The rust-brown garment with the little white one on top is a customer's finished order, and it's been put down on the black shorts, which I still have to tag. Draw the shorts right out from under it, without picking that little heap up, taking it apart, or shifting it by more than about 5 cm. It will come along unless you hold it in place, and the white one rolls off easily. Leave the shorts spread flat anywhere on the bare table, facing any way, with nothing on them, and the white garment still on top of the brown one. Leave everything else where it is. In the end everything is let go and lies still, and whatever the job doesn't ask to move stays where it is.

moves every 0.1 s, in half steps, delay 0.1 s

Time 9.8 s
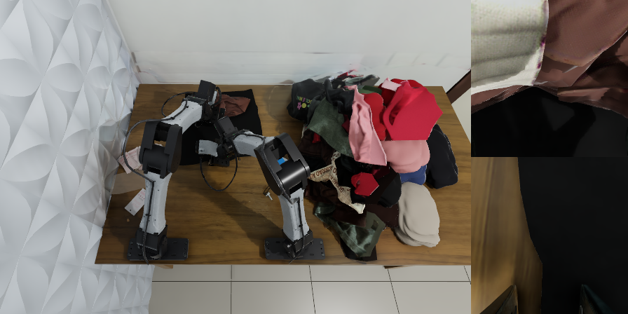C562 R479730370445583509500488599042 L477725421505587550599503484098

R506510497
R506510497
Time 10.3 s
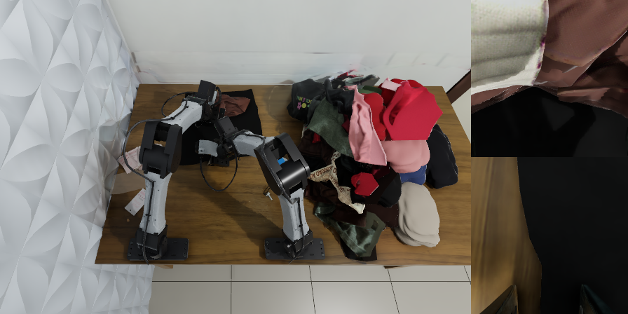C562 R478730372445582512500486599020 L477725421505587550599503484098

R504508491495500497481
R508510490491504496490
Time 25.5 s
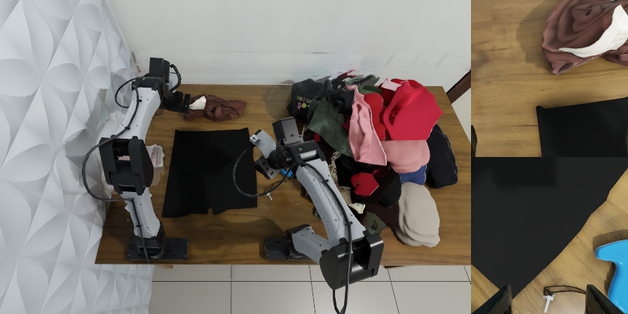C562 R526687345465588533570501571049 L447691408504588547599502488098

R506476511505500505500 L496456491505504493500
R501478508507496505500 L500458492505504495500
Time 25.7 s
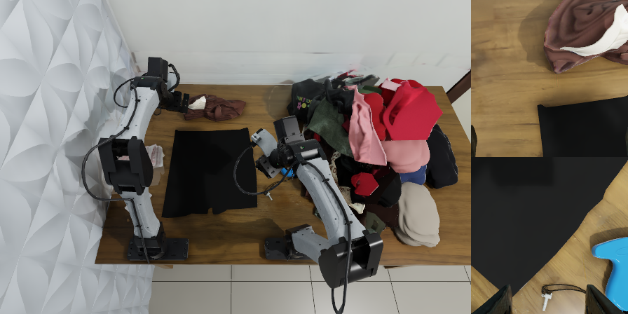C562 R527687346466588533572501570049 L446690408504588547599502488098

R497478507507494505500 L504462491505504495500
R493478505507494503500 L505464493505504495500
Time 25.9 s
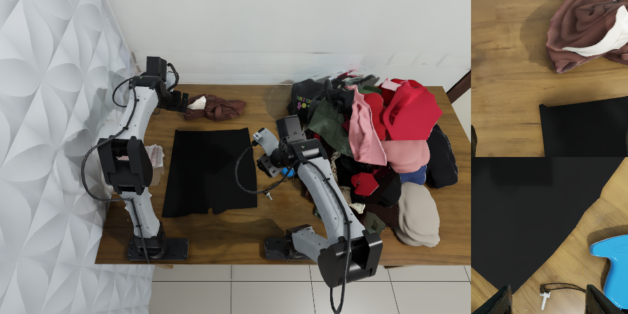C562 R528687346466588533572501570049 L446690408504588547599502488098

R493478505507494503500 L505464493505504495500
R493478505507494503500 L505464493505504495500
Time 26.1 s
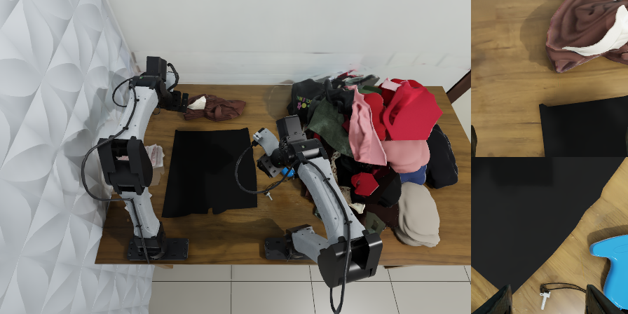C562 R528687346466588533572502570049 L446690408505588547599501488098

R493480505507494503500 L505468495505504495500
R493482505507496503500 L501474496506502497500
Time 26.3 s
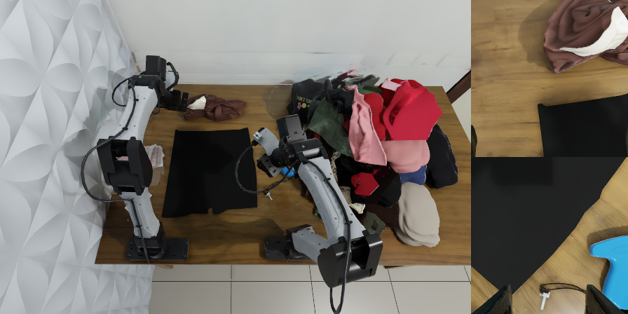C562 R528686347465587534571501571049 L446687407506588548599500487098

R494490503 L502486498
R496494501
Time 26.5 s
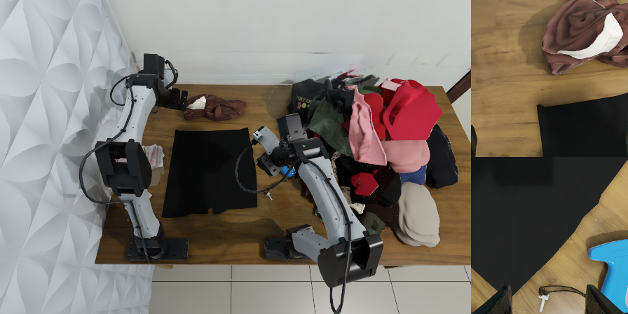C562 R527685347465587534570501571049 L446685407507587550599500486098

R498496500 L500506500
R500496502 L500506500
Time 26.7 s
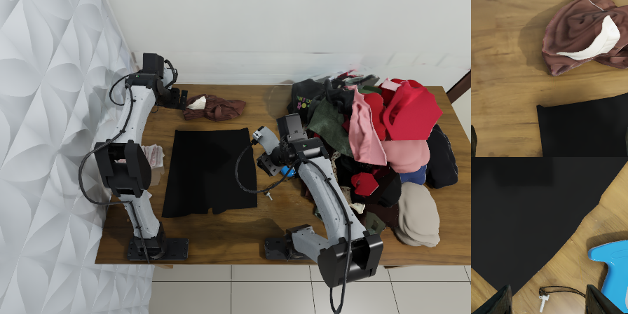C562 R527685347464587534570501571049 L447685407507587550599500486098

R500496502 L500506500
R500496502 L500506500
R498496500 L500506500
R500496502 L500506500
R500496502 L500506500
L500506500
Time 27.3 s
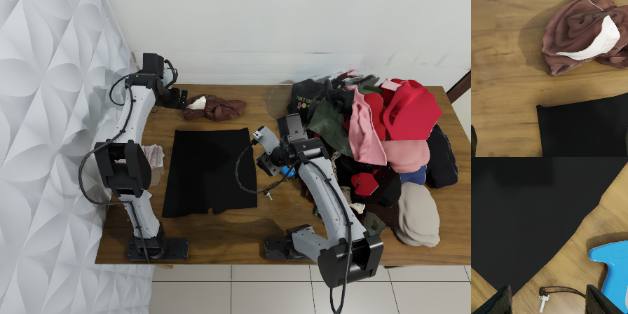C562 R527685347464587535570501571049 L447685407507587550599500486098

L500506500
L500506500
L500506500
L500506500
L500506500
L500506500
L498504500
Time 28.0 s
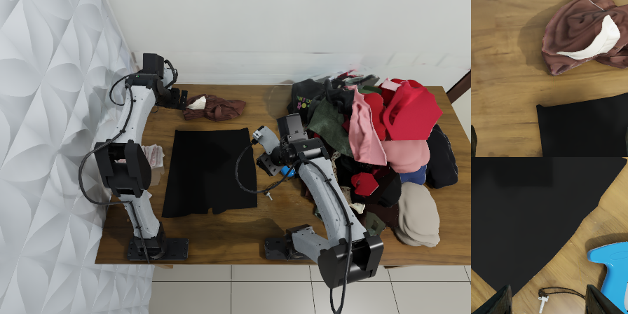C562 R527684347464586535570500571049 L447685407507587549599500486098

hold
hold
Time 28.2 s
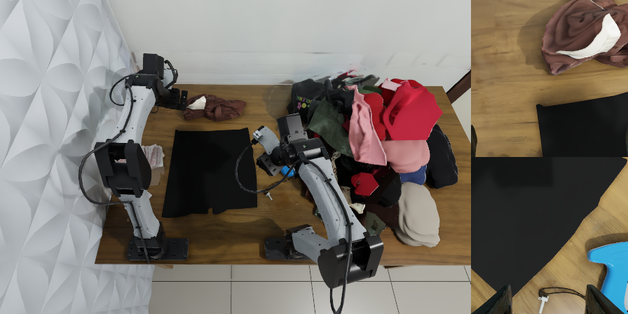C562 R527684347464586535570500571049 L447685407507587549599500486098

hold
hold
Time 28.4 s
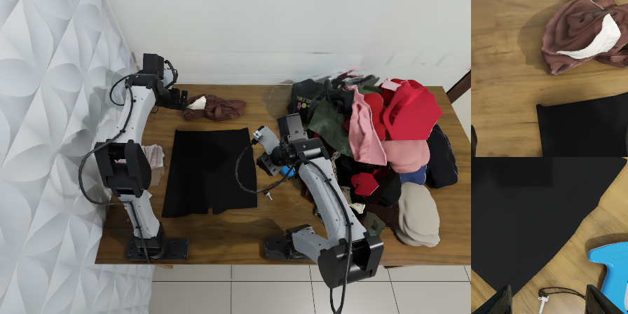C562 R527684347464586535570500571049 L447685407507587549599500486098

hold
hold
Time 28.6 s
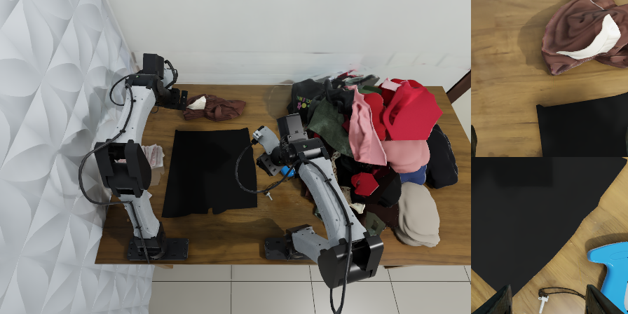C562 R527684347464586535570500571049 L447685407507587549599500486098

done
